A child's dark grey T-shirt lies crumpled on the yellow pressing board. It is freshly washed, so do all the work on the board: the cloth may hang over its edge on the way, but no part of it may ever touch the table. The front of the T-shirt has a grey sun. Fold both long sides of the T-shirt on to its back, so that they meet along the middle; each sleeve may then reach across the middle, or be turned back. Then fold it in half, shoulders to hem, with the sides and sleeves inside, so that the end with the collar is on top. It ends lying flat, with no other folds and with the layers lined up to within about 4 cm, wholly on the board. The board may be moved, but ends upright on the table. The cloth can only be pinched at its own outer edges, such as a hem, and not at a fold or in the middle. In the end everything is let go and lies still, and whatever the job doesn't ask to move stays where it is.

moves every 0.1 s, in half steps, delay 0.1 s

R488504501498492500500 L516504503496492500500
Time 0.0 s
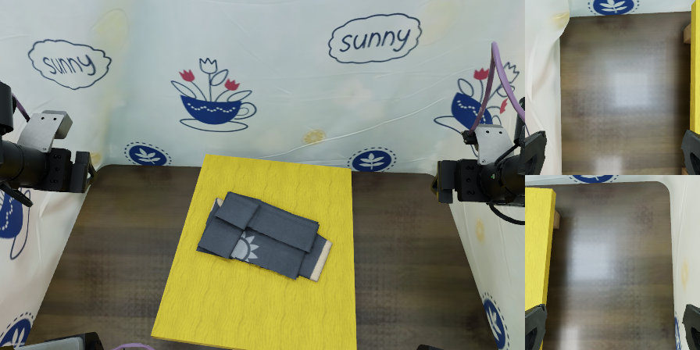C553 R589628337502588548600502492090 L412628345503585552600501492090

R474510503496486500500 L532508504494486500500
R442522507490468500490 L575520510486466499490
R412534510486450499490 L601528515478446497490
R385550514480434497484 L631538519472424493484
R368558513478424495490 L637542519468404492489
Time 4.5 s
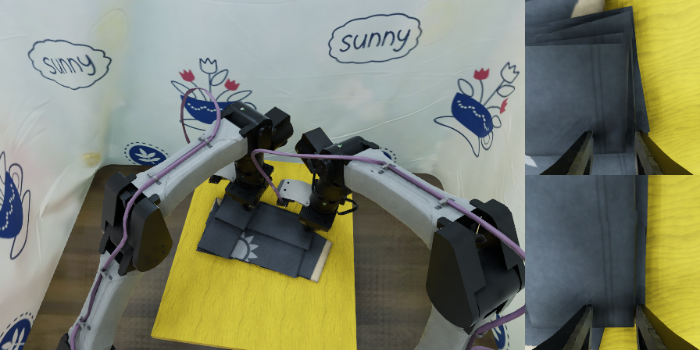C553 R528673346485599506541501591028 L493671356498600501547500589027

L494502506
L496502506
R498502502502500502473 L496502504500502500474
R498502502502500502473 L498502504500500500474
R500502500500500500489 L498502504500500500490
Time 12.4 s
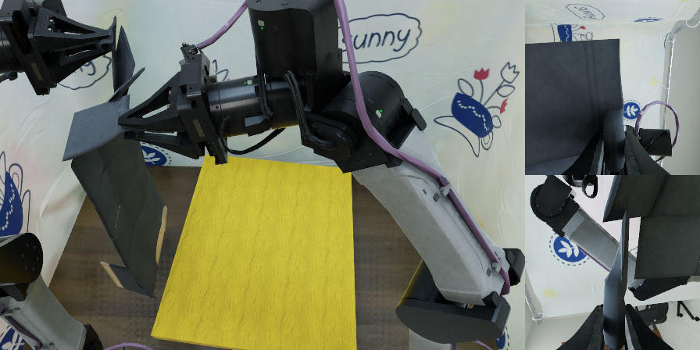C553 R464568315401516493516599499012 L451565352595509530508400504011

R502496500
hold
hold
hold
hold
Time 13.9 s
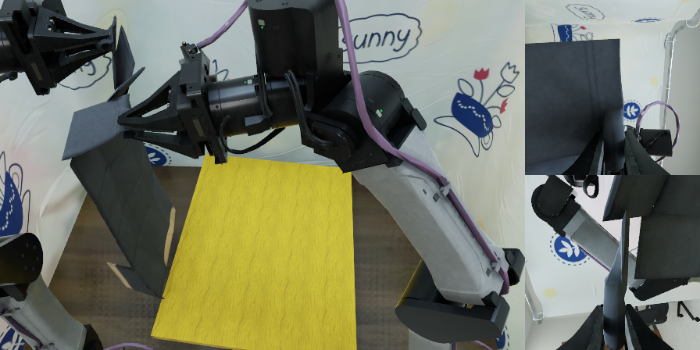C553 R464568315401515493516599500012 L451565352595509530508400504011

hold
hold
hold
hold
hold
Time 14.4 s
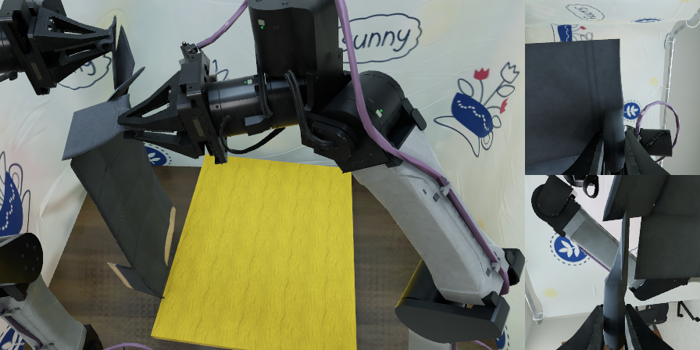C553 R464568315401515493516599500012 L451565352595509530508400504011

hold
hold
hold
hold
hold
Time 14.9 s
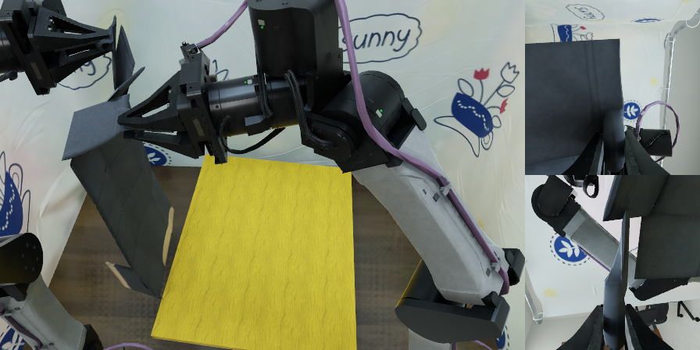C553 R464568315401515493516599500012 L451564352595509530508400504011

hold
hold
hold
hold
hold
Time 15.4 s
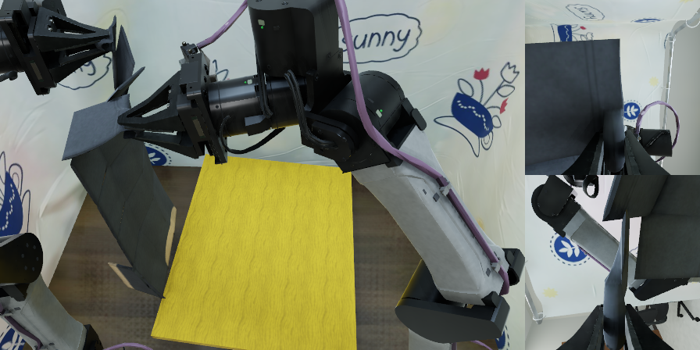C553 R464568315401515493516599500012 L451564352595509530508400504011

hold
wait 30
R504500498502502500490 L508500498500504498490
R510500498502504498490 L516500497500506498490
R522502495502510494490 L534502496500514498490
R535500488504514492490 L555496487502520500490
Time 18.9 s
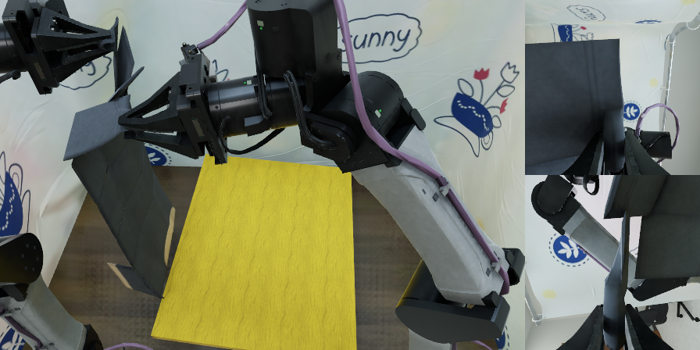C553 R465568315402516494516599499012 L452566353595509528507400506011

R553506481503520490490 L575496480506526498490
R563512477505524490490 L583506484506530498490
R565532477505528482490 L586532492502528500490
R561544483509530476490 L586540490508526504490
R560574491508528462490 L585560484511522515490
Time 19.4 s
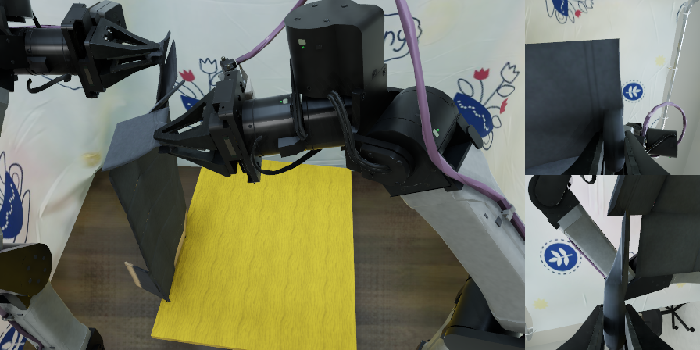C553 R475570311403524507524597497012 L468571352599508509508401508011

R560604495503528450490 L585578482513520525490
R566634497501524438490 L585610488512516541490
R574650494499520432490 L586644496505512554490
R586658494499516430490 L588660494503508564490
R594656489499514432490 L585662488505506570490
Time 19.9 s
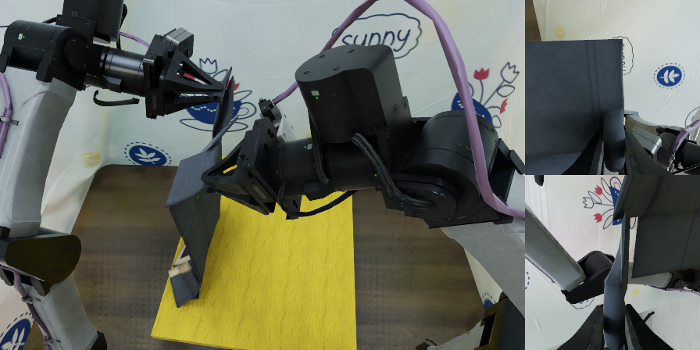C553 R486587309416550521550587493012 L488587348597525493525403500011

R599652485499510436490 L587654486509502568490
R603644483499506442490 L590652492509500566490
R605640485497504446490 L594654499509496564490
R607636487497504448490 L601648509511494562490
R608634489498504450490 L599646513511492556490
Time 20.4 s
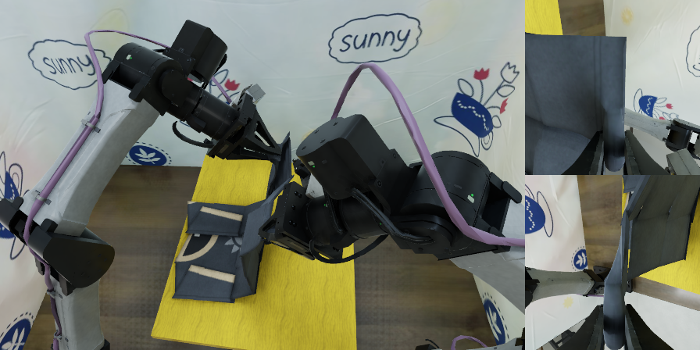C553 R504614306440577522576564487012 L509614342579560487559420493011

R608632489498502450490 L597638513512492549490
R607628487498500452490 L589628510512490541490
R609624487498500454490 L586618508512490533490
R609620487496498454490 L584614506509490526490
R611618486496498454490 L584610506509490520490
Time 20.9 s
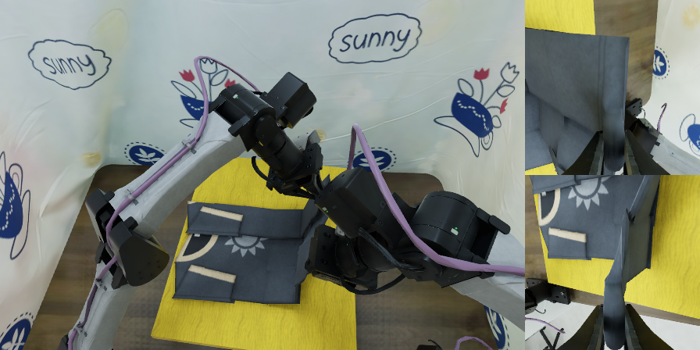C553 R523638304463590521590541484012 L530641340560579488578439489011

R607614485496496454490 L584608506509492514490
R605614483496496454490 L584604506508492510490
R595606485496496458490 L576596506508492506490
R586598490496496460490 L568590507506492504490
R568582493498496464490 L554576507506492504490
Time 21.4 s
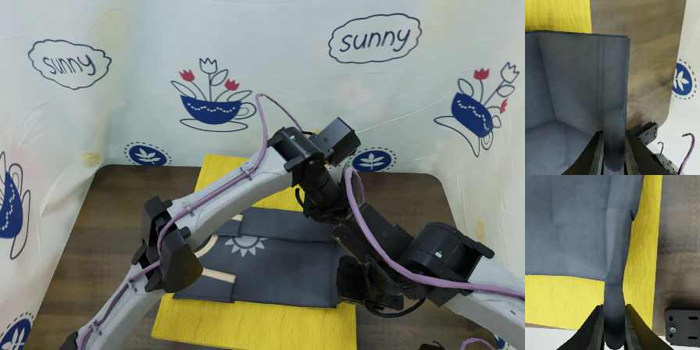C553 R541659301485597518597518483012 L546662338555583490582445489011

R556570495498496468490 L542570508506494504490
R544552496499498474490 L528554507504494506490
R536540496499498478490 L518538507504496504490
R528526495499498482526 L508524506504496504526
R524518493497498486526 L502516504504496504526
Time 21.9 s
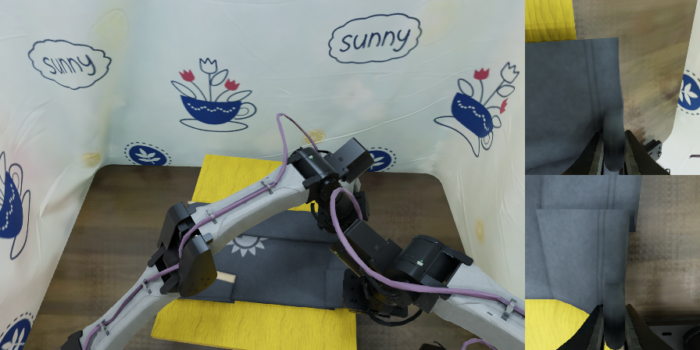C553 R547669301497598518599506484014 L553672338555583492582445489014

R524516491495500486520 L500516502504496506520
R524516491495500488500 L496516500502496508500
R523516489495500488500 L496514498502498508500
R523516487495500486500 L496514498502498506500
R519514489495500488500 L496512498500498506500
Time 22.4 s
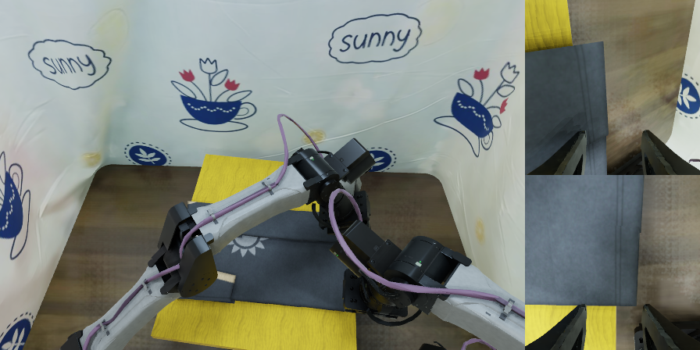C553 R547669301498598519599505485036 L554672339555583493582444489036

R516508491496500492500 L494514498500498506500
R512506493496500494500 L494510498
R508504494 L496508498
R504502496 L496508498
L498504498
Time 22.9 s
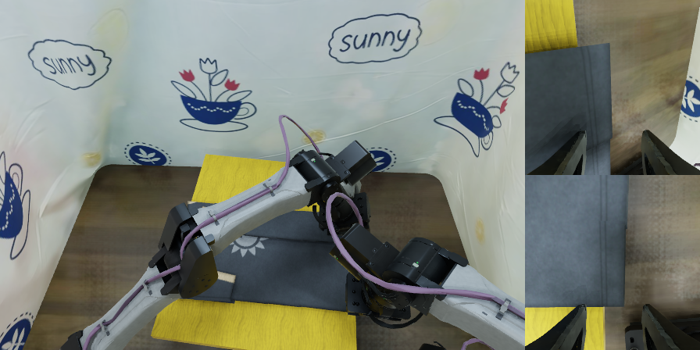C553 R550671300502598517599500485036 L554673339554584495583446489036

L498504498
L498504498
L498504498
hold
L502496500
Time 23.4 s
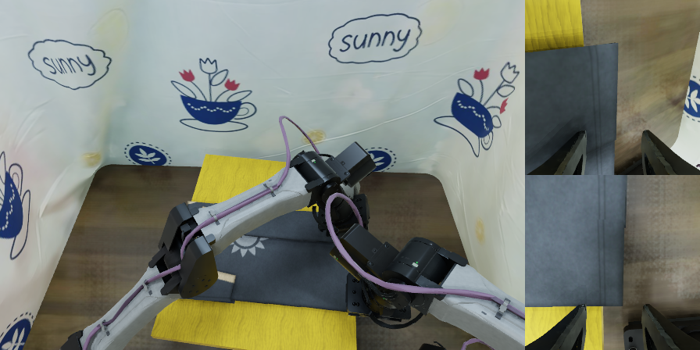C553 R550671300503599517599500485036 L553674339553585494584447489036

L502494500
L502494500
L502494500
L502494500
R500492498 L500488500
R500484498 L496482502
R498468498500498500500 L484466503500504496500
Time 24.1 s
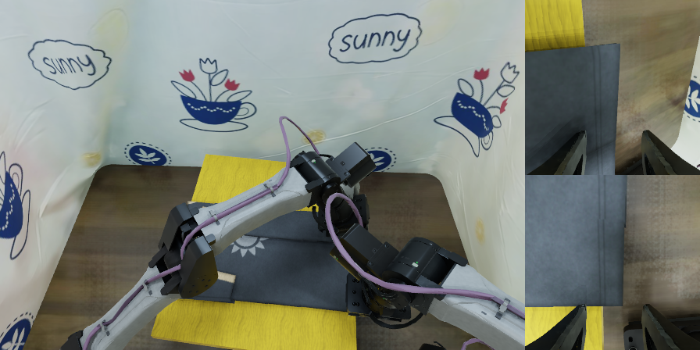C553 R550671300503599517599500485036 L553674339553585494584447489036

R494450502502496502500 L474452505500506496500
R491442516502480504500 L442440511502522498500
R491444526502462502500 L413428516506538498500
R492462544500436502500 L369426531514560499500
R487476557498414502500 L340428536522580499500
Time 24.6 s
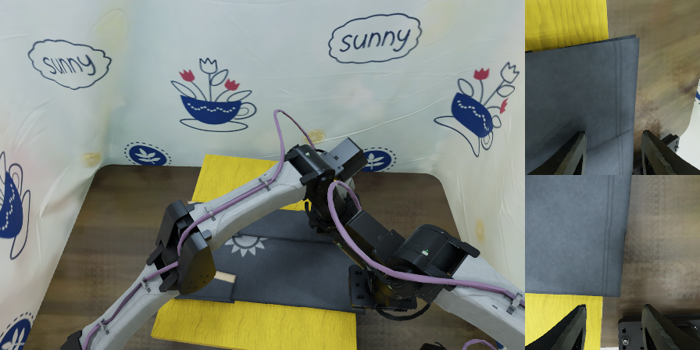C553 R550663303502598517600499494036 L546673339549586487584450481036

R482486571498394504500 L319438531539598514500
R470486582502380508500 L311456519554612529500
R464486590505374512500 L304468512560622537500
R461484592507370514500 L302470512562630541500
R461484592507370514500 L299468524551632523500
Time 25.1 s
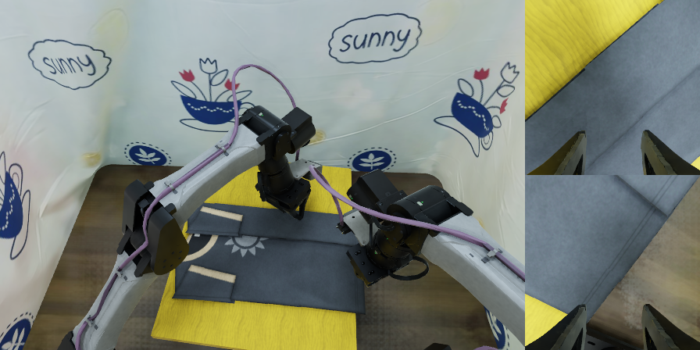C553 R551663316496599510587498549036 L514668347528595486564470429036

R463484592507370514500 L298468542538630508500
R464484584507378514500 L314472545532620498500
R468486574507388514500 L338478540534614492500
R473486551505412514500 L387480522530594491500
R478486533505434512500 L429476518527576489500
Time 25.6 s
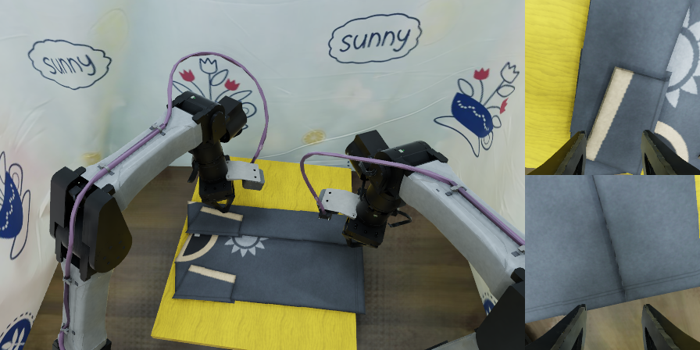C553 R547663334488599504535500594036 L476666353514598489506489401036

R481488515503458512500 L469476516521552489500
R482488503500474510500 L484482509514532491500
R484490501499486510500 L490484504508518494500
R486490501499494510500 L490482500506508496500
R486490503499496510500 L490482499504504496500
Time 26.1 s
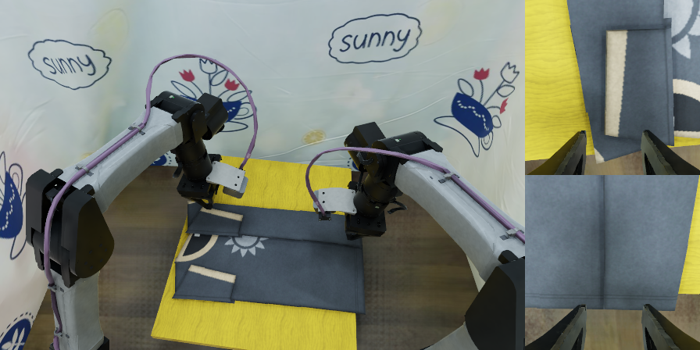C553 R546663337486599503513499599036 L472665355516599494479497402036

R486488503499498510500 L490482499
R488490503498500508500 L492482496
R492494500 L496486496
R496498498 L500494494
L500500494
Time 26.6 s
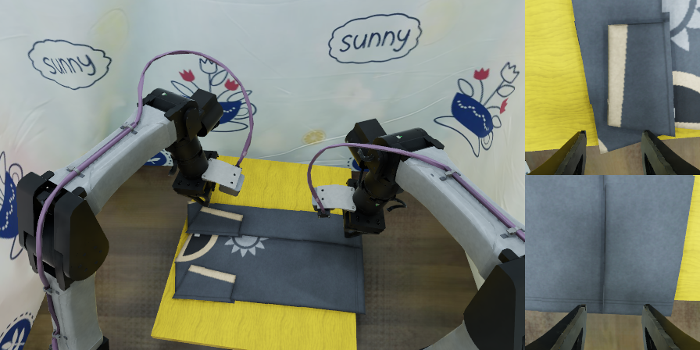C553 R545661338482598502512500599036 L470663355517598496477500403036

L500504496
L502502496
hold
hold
R502512500 L500512498
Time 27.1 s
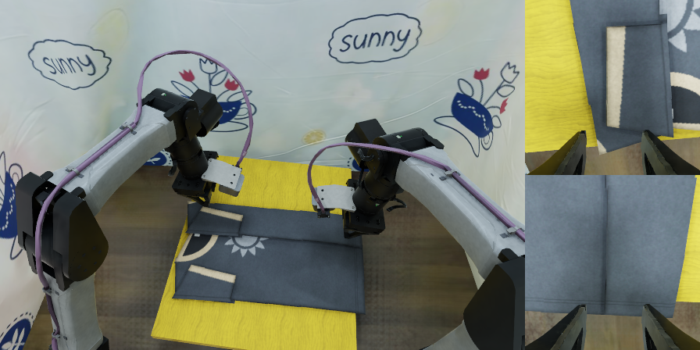C553 R544661337482598501512501599036 L471663355518598496477500403036

R502524500502504498500 L500524500
R504546498502506498500 L500546500500502500500
R506566496500510498500 L504558508
R504566500502510500500 L507556514508504498500
R502554506506508500500 L511544521510504496500
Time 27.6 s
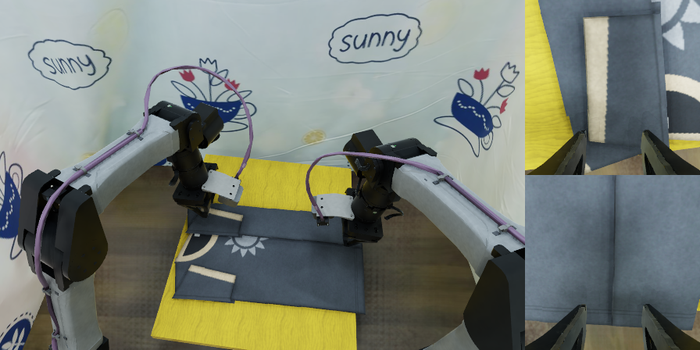C553 R545668335483599498514504599036 L469671352515598490477494403036

R501538512508506502500 L511528523512502495500
R499528512508504502500 L511520521512502495500
R500518510508502500490 L509512518510502496490
R500512504506502500490 L507504516508502498490
R500508502504502500494 L507502514508500498494
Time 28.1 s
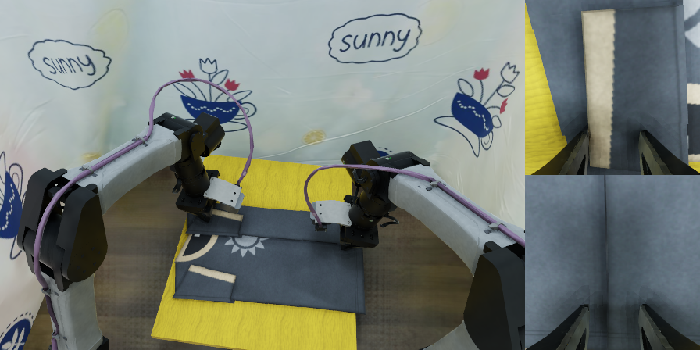C553 R545674336482598501516502599030 L470676353516598492476496403030

R502508500 L505504512
R502506498 L504504510
R502506496 L504502510
R502504496502502498474 L504502510504500500474
R502500500502502498474 L502502508504500500474
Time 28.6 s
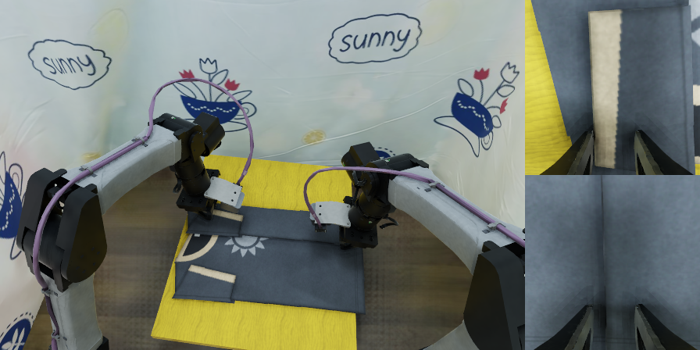C553 R545675336482598501516502599019 L470676354517598494476498403019

R504500500502502498490 L500504506502500500489
R504500502502500498490 L498504500500500502490
R504500502502500498490 L498504498498500502490
L498504498498500502490
L498502498
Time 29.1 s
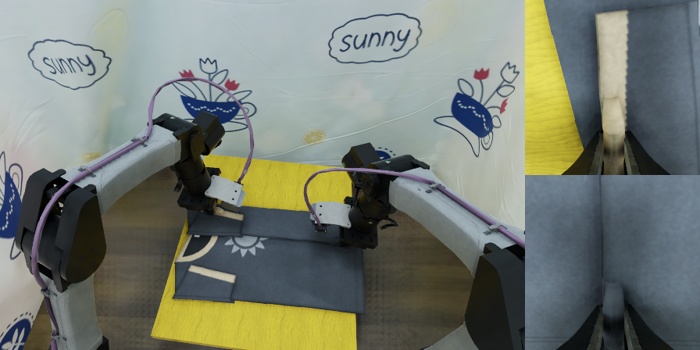C553 R545675336482598502517501598012 L471676355518598496476500403011

hold
hold
hold
hold
hold
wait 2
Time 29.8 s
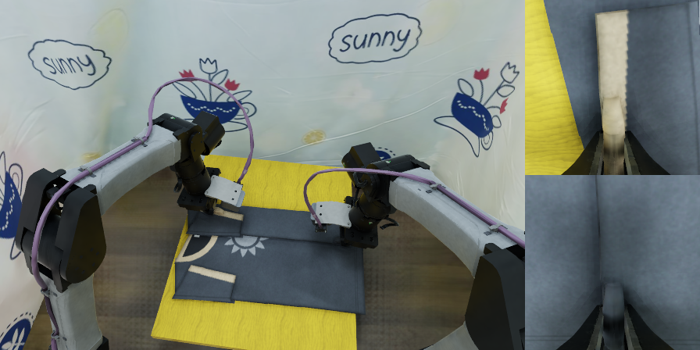C553 R546675337483598502517501598012 L470676355518598496476500403011

R498490498 L500492500
R498482500 L500482502500500502490
R500454510502500500490 L502452510504500504490
R501428520506500500490 L503424516510498505490
R500392536516498499490 L505390530522496507490
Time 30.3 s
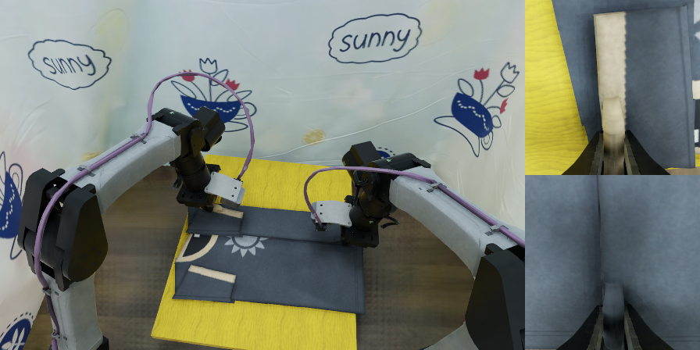C553 R546673337483599503518500598012 L470672356517599497476501403011

R502376540522498499490 L506370532530494508490
R506364546532496494490 L506356538547494510490
R508360548542496492490 L502352542559494509490
R510356548552496489490 L498350546572494506490
R512354547560496489490 L498332550588496500490
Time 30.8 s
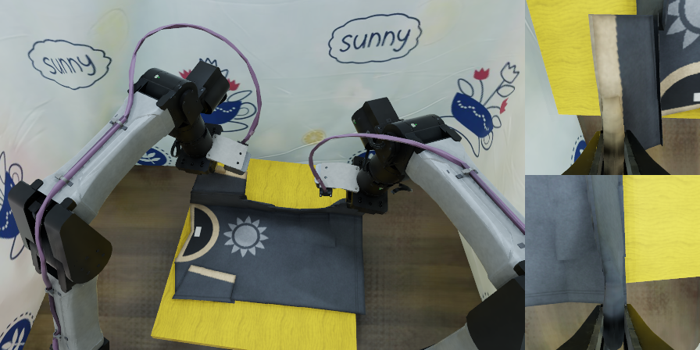C553 R546648347485596523518480596012 L473647365513596523476526406011

R508350546564496489490 L499308552600500491490
R504346550566496489490 L503290558607506485490
R503340556570498489490 L507286562607508483490
R503334560572498490490 L511288568605510483490
R503330556568498491490 L515286565599510483490
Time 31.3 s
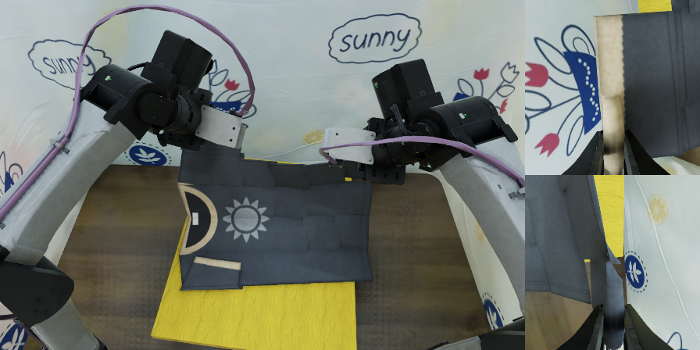C553 R547622354490582556513446583012 L472617372517572567475569433011

R503324554566500493490 L515278559595510483490
R501320552562500493490 L512268549589510484490
R499330554554500493490 L506252542587510482490
R497352554544500492490 L504264534579508482490
R496376546536500492490 L502298534567506485490
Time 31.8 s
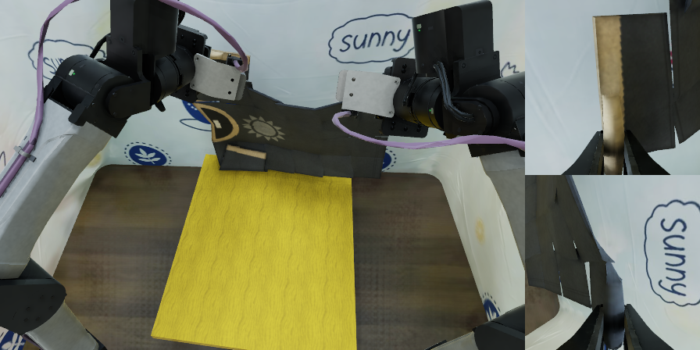C553 R549589361492556583511418556012 L476583382527532591476593474011

R498414530528500491490 L501354528550506490490
R499442520522500491490 L503390520538506492490
R497472512512498493490 L500428508526504493490
R495480514510498496490 L498446500520504493490
R493486516508500498490 L494460496516502493490
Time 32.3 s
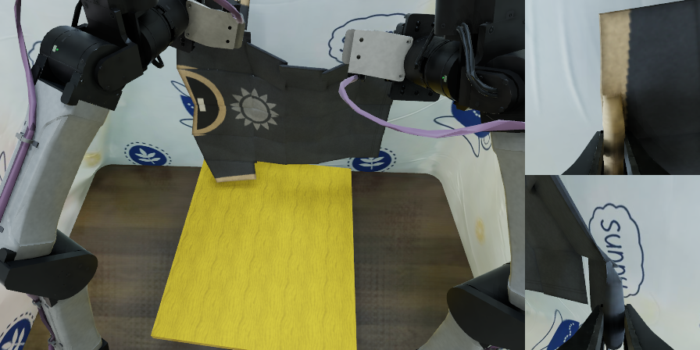C553 R549575364494544590508411544012 L477563387530511595478598496011

R493488516508500500490 L494460496514502493490
R493488516508500500490 L494460496514500491490
R491488516508500500490 L492456494516500491490
R491484514508500502490 L494460496514500491490
R493486512508500502490 L494466496512500493490
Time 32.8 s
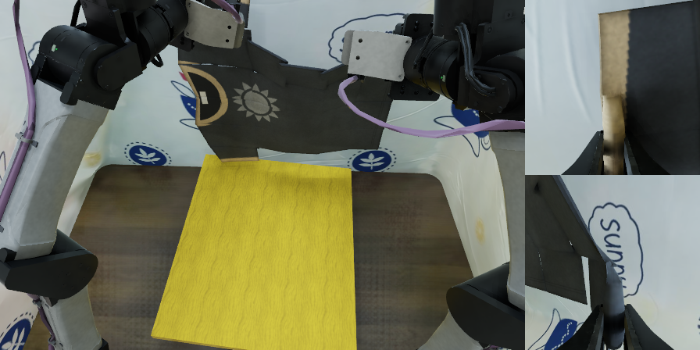C553 R549575364494544590506410544012 L477563387531510595478598497011

R497488510 L494470494510500494490
R500490504 L496476492508500496490
R500494500 L496482492506500496490
L496488492
R502500496 L496494492
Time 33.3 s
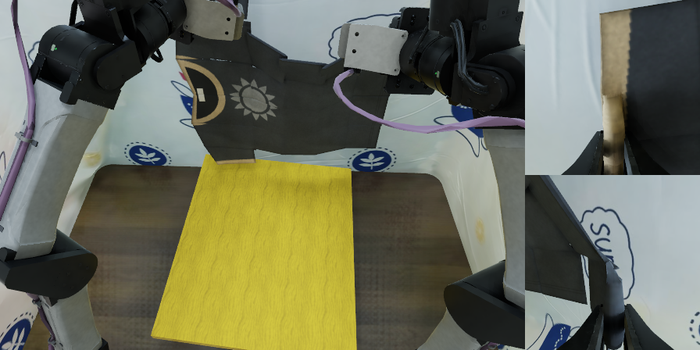C553 R548573366494541591507409541012 L477559388531505595481598501011

R502502496 L498496494
R502502496
R502500496 L500504500
R502494492 L502504500
R502492492 L502504500
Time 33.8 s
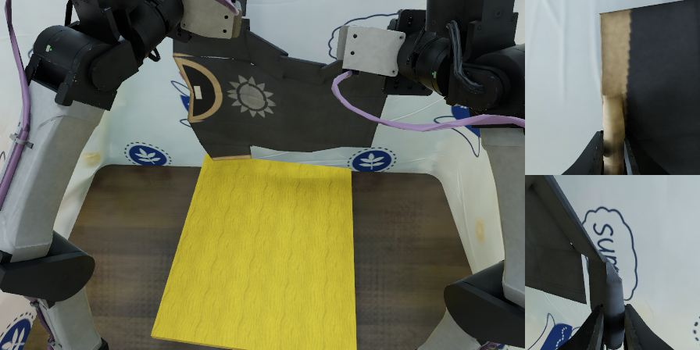C553 R548575367494542591507409542012 L476558387531503595482598503011

R502492492 L502504500
R502494494 L502504500
R500496496 L502504500
L500504500
L500504500
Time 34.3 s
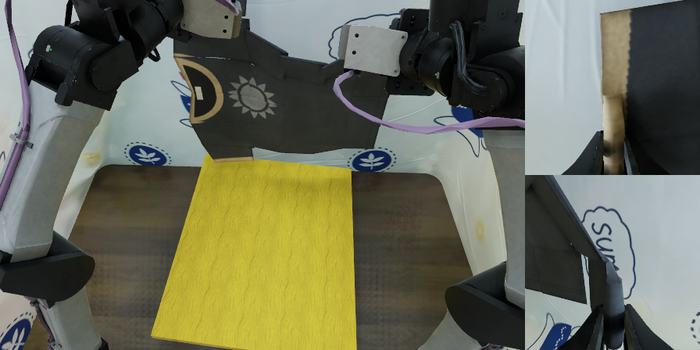C553 R548574366494541591507409541012 L476558387531503595482598503011

L500504500
hold
R500504500
R500504500
R500506502
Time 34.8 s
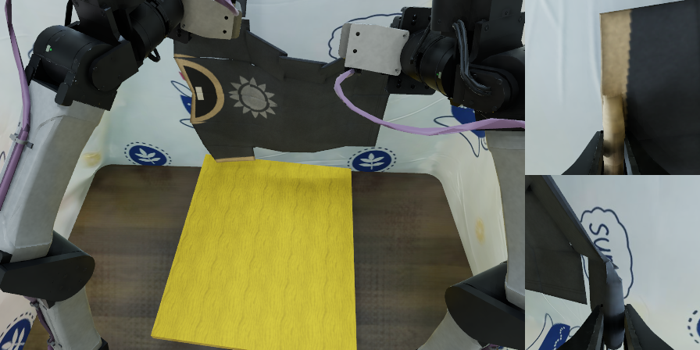C553 R548573366494540591507409541012 L476558387531504595481598502011

R500504502
R500504502
R500504502
R500504502
R500504502
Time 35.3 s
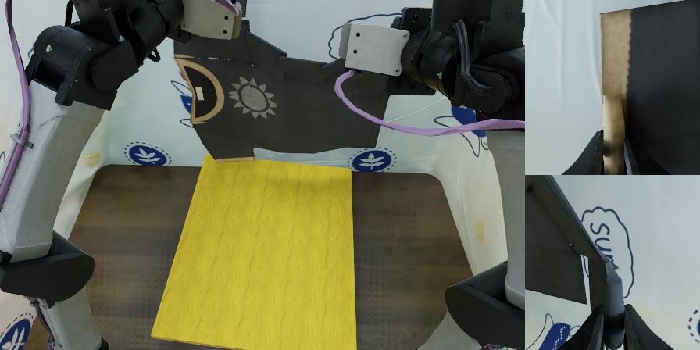C553 R548573366494540591507409541012 L476558387531504595481598502011

R500504502
R500504502
R500504502
R500504502
R500504502
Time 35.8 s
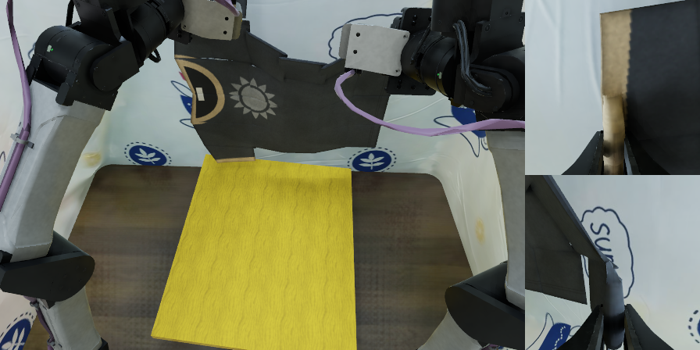C553 R548573366494541591507409541012 L476559387531504595481598502011

hold
hold
hold
R502496500
R502496500
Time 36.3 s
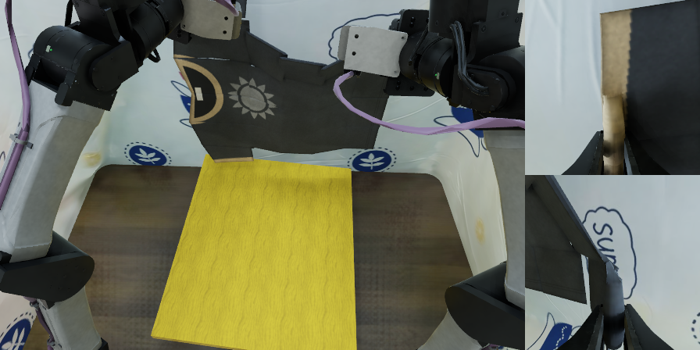C553 R548574366494541591507409542012 L476559387531504595481598502011

hold
hold
hold
hold
hold
hold
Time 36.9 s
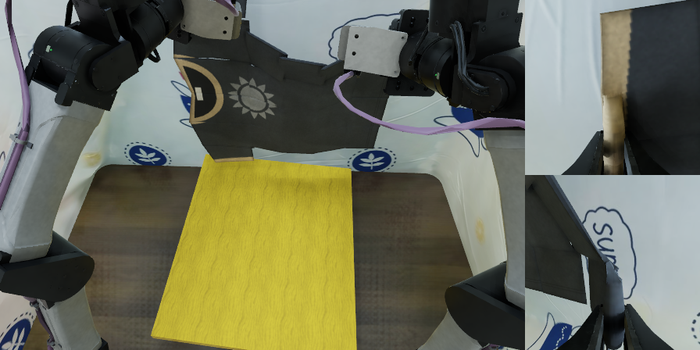C553 R548574366494541591507409542012 L476559387531504595481598502011

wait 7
R497504488496500502490 L499508488494500502490
R497510478492500502490 L497516476488498503490
R498534454478500503490 L489538446474496503490
R495560432464500504490 L484556417462492504490
R494592414450500504490 L479584391448490507490
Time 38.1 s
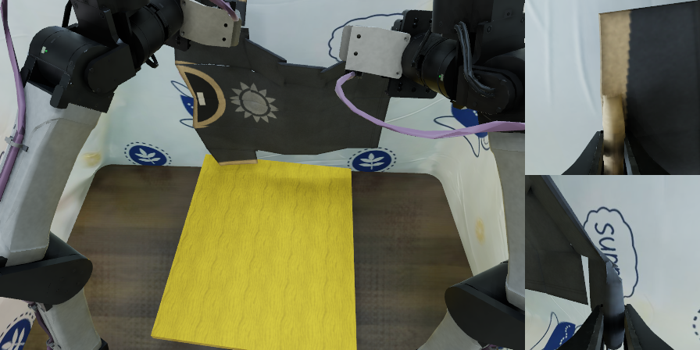C553 R548574363493544590509411544012 L476562383531511594480598495011

R495616402442500505490 L472610381436486509490
R495638402438500505490 L472642385427482514490
R491650406436500505490 L473664391423480516490
R485648405440500507490 L470670389427480516490
R481644403444500507490 L464664382435480515490
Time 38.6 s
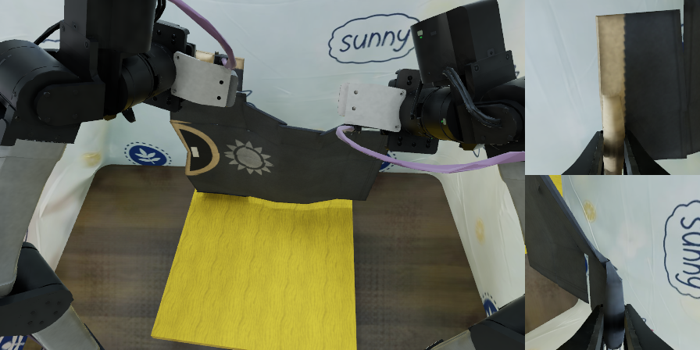C553 R548594347492568572511428569012 L474580360526545585478589459011

R481638391450500506490 L462646372448480511490
R482630383454500506490 L464628372458480506490
R482626379458502508490 L468622375466480504490
R484624381460502508490 L470618381468478504490
R484622385462504506490 L472620385474480503490
